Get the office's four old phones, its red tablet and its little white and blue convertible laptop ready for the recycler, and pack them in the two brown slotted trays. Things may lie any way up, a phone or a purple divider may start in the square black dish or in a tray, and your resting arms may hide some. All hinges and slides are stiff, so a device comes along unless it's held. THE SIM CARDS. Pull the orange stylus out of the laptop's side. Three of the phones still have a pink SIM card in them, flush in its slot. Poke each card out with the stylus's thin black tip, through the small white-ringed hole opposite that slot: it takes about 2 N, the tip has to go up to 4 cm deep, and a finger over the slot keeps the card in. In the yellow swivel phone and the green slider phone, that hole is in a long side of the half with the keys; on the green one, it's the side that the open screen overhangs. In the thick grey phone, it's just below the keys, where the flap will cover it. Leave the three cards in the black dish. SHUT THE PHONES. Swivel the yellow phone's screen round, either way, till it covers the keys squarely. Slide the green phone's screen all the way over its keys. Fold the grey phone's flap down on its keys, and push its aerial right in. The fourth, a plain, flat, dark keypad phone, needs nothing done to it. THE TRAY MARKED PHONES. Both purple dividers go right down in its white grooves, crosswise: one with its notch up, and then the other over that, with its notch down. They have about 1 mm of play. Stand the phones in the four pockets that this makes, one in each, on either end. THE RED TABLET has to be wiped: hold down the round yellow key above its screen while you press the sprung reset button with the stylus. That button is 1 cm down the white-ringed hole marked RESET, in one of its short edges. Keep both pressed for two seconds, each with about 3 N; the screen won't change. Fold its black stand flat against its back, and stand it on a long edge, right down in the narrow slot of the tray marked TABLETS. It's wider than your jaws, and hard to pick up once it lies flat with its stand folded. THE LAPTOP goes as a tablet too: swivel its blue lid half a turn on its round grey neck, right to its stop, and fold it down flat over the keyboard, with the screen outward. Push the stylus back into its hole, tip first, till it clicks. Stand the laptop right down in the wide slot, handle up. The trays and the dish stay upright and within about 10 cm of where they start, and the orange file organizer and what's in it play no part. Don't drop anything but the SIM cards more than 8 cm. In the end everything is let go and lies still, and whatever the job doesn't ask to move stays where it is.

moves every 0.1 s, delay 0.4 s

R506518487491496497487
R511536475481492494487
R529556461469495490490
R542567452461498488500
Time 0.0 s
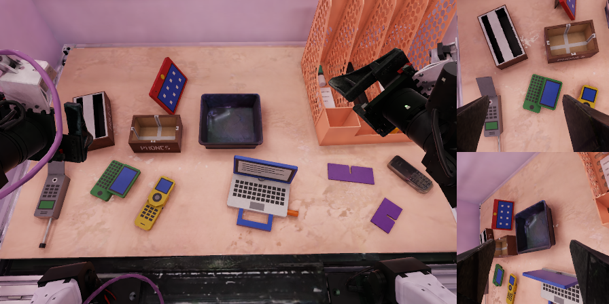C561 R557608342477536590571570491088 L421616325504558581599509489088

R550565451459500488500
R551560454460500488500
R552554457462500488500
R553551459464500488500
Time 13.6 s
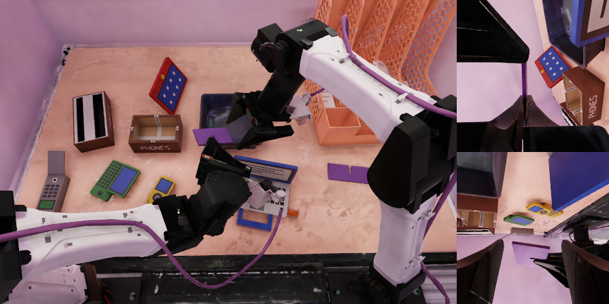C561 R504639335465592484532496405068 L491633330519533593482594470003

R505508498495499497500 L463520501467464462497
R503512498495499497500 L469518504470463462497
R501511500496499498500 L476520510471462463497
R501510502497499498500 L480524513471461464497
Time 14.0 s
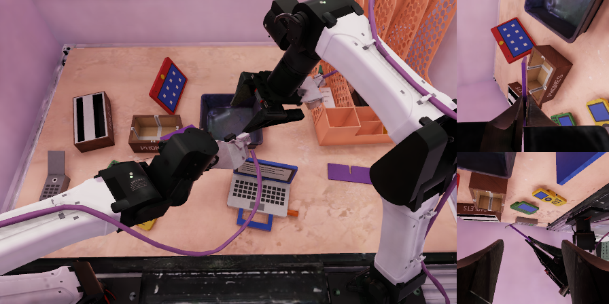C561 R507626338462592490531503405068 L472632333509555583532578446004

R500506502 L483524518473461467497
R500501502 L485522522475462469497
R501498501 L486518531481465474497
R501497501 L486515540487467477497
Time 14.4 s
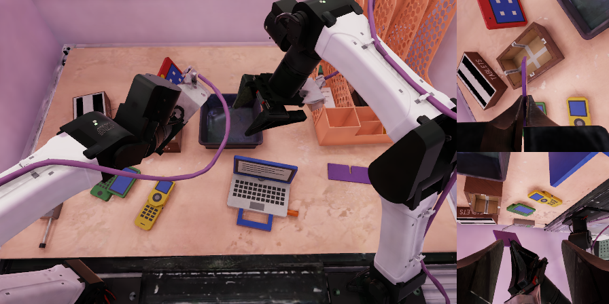C561 R508627337464592486531498405068 L459633340502571571577544453004

R501498501 L494518533496477483497
R501498501 L502522524502486487497
L506532502502494492497
L506540491500498495497
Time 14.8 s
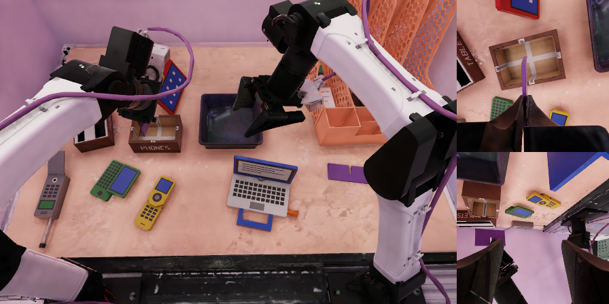C561 R508629337465592485532497405068 L451637352499582557598513483004

L504533488498499497497
L504516493
L505501501503500497497
L505500501503500498497
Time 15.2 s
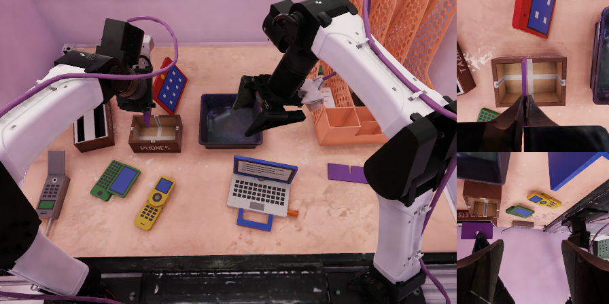C561 R508628337465592485532497405068 L448644359499583556600502499004

L504501498
L503502496
L502502496
L502500496
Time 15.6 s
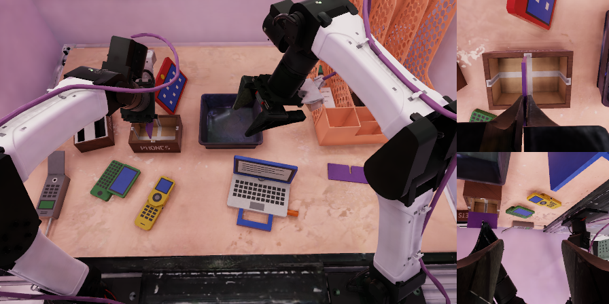C561 R508628337465592485532497405068 L448650357499584554600501500004

L503497498
L503497499
L502498500
L502501499
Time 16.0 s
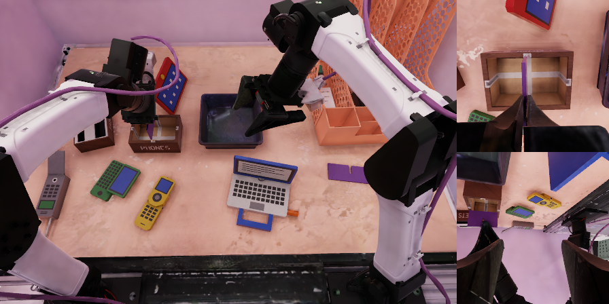C561 R508628337465592485532497405068 L448651357500584554600500500004

L501502499
L501502499
L500502499
L499502499
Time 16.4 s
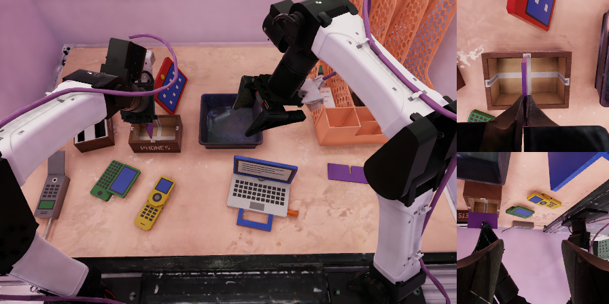C561 R508628337465592485532497405068 L448649357500583556600500501004

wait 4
L501504500
L503506500498501501497
L504509500
L504508501
L503508501
L502508501
L501508501
L501508501
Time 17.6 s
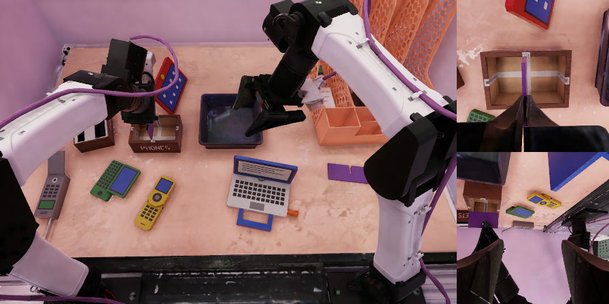C561 R508628337465592485532497405068 L449650356500583555600500500004

L501508501
L501507501
L501506501
L501502501
L500500501
hold
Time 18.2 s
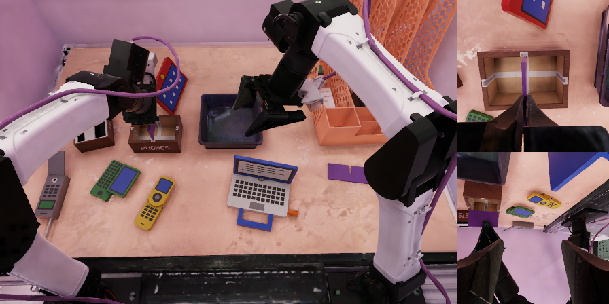C561 R508628337465592485532497405068 L449651356500584555600500500004

hold
L498499501
L496500502500499500497
L496500502
L497500501
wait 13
L497500501
L497500501
L497500501
hold
hold
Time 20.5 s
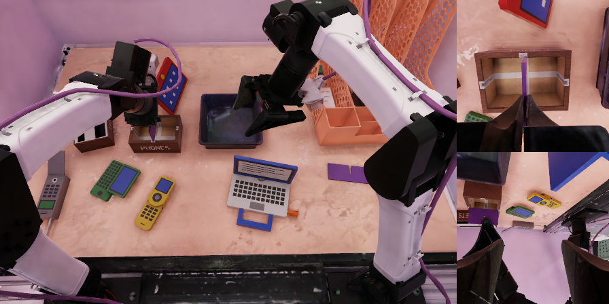C561 R508628337465592485532497405068 L449652357500584554600500500004

hold
hold
L500500499
L499501498
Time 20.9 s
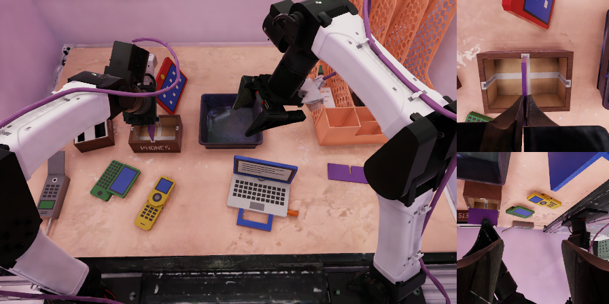C561 R508628337465592485532497405068 L449652357500584554600500500004

L499501498
L499501498
L499501498
L499501498
L499501497
L499500497
L499499498
L499499498
L499499498
L499499498
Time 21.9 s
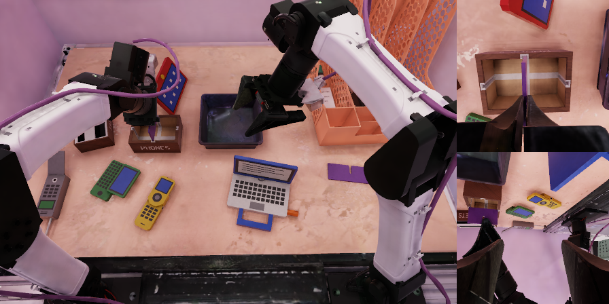C561 R508628337465592485532497405068 L449653357501584554600499499004

L499499498
L499499498
L499499498
L499499498
L499499498
L499499498
L499499498
L499499498
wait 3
L499501500499500501497
L498504500
L498506500498499501497
L497508500
L498508500
L498508500
L498511500497499501497
L498514500497499502497
L498515500497499502497
L499518500496499502497
L499521500496499502497
L499522500496499502497
L499525500496498502497
L499528500495498502498
L499528500495498503498
L500527501495499502498
L500525500496499502497
L500524500496499502497
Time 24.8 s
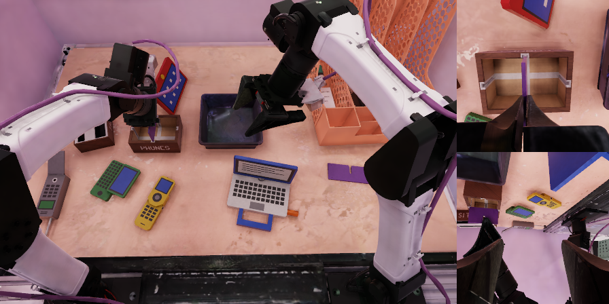C561 R508628337465592485532497405068 L449654357500584554600499500003

L500525501496499502497
L500525501496499502497
L501524500496499502497
L501524501496498502497
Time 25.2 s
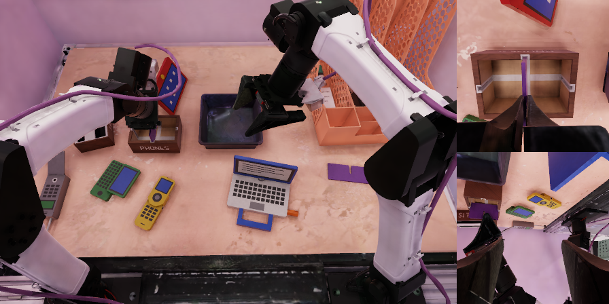C561 R508628337465592485532497405068 L448657357499585553600500501004

L501524501496498502497
L501524501497498502497
L501521500497498502497
L501518500498499501497
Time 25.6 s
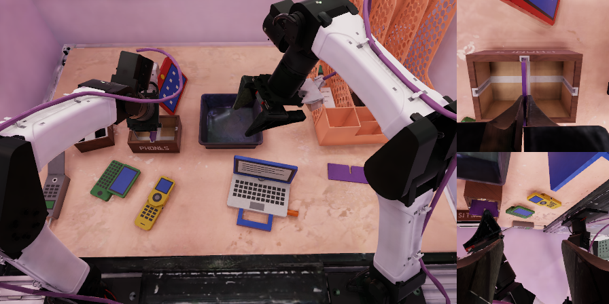C561 R508628337465592485532497405068 L448659357499586552600501501004

L501516500497499501497
L501516501497499501497
L501515501497499501497
L501515500497499501497
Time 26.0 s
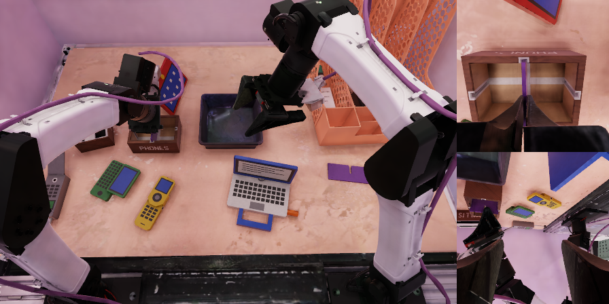C561 R508628337465592485532497405068 L448662357498586551600502501004

L501513500
L501507500
L502504500
L501504500
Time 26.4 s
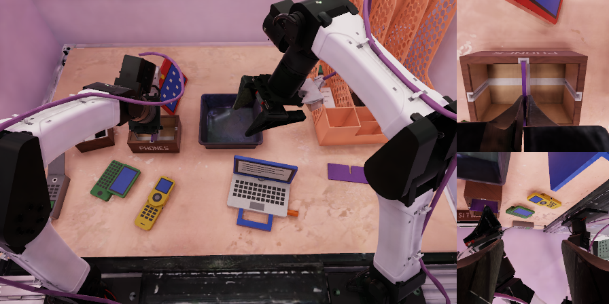C561 R508628337465592485532497405068 L448663357498586550600502502004

L500500500
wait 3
R518500505505504495507 L500500500500500500514
R537500511509508490507 L500500500500500500514
R560504509511512486505 L499497492498500501512
R574508509511516485500 L500489486497500500500
R579522506509517484500 L502478483
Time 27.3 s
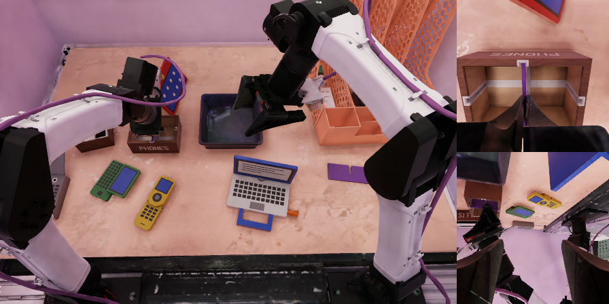C561 R508628337465592485532497405069 L448665357497587549600503502004

R577532506508516484500 L503469483
R572545508508515485500 L505458487504501497500
R569553509507514485500 L507451493508501496500
R565558509507513487500 L508459498508501496500
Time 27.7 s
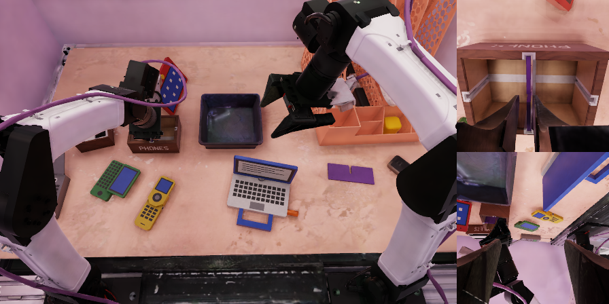C561 R526628337474596496521501402074 L446667354493589544600506503016

R562559509507512487500 L508469502508501496500
R555560504505510489500 L508476505507501496500
R549560500503509490500 L508478507507501496500
R537551495500506493500 L508478508507501496500
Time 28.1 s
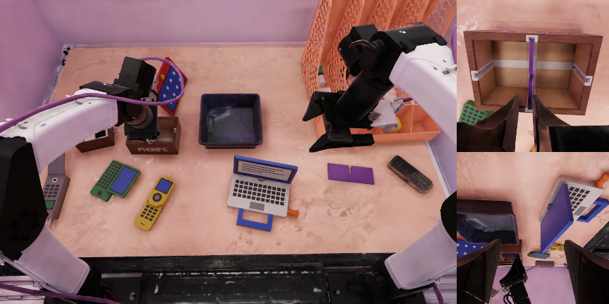C561 R549639334487599501503502400074 L446661350493590544600506504016

R528542491497504494500 L508478508507501496500
R516525496498501495500 L508479508507501496500
R509516500499499496500 L507483507506501496500
R506512501499498497500 L505491504504501497500
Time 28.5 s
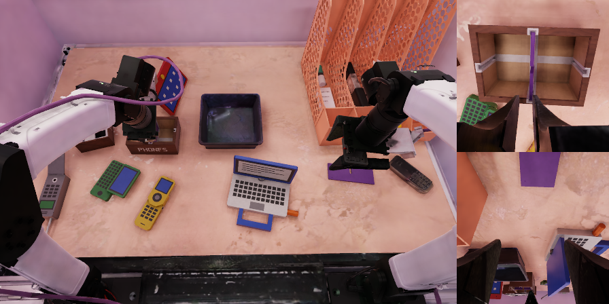C561 R565657331496600502489501401074 L446660349493590544600506504016

R505511500499498497500 L504499503
R505511499498499497500 L503503502
R505512498498499497500 L502503502
R504511498498499498500 L501503502
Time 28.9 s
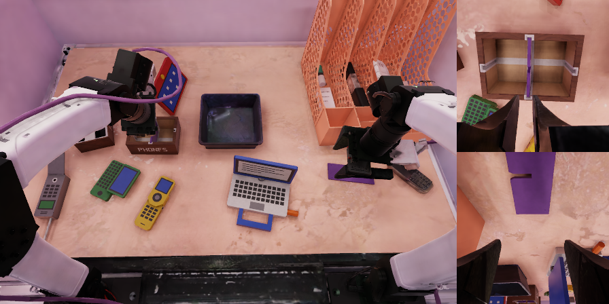C561 R569662330498600501486501401074 L447654350495587549600504504016

R503509498498499498500 L501503501
R502507498 L500503500
R501504499 L499504499
L499504499
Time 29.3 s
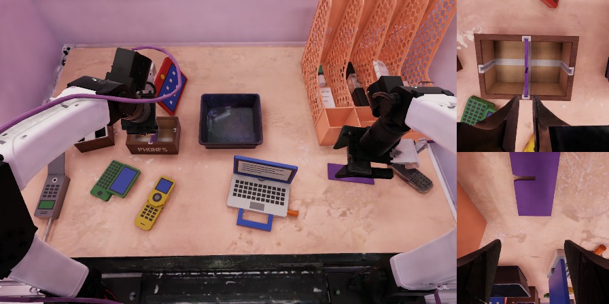C561 R570663330499600502487502401074 L448653351496587550600503503016

L499504498
L499504498
L499504498
L499504498
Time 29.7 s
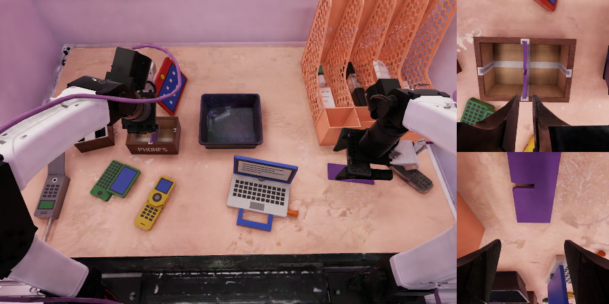C561 R571665330501600501488501401074 L448653351497586551600502503016

L499504498
L499504498
L499504498
L499504498
L499503498
L499502498
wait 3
R498509500499500501500
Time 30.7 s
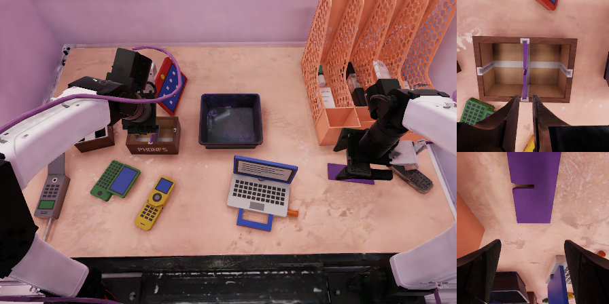C561 R571665330501600501488501401074 L448654351497586550600502503016

R498516500
R497520499
R497519500
R498514503
R498511505
R498507504
R498506503
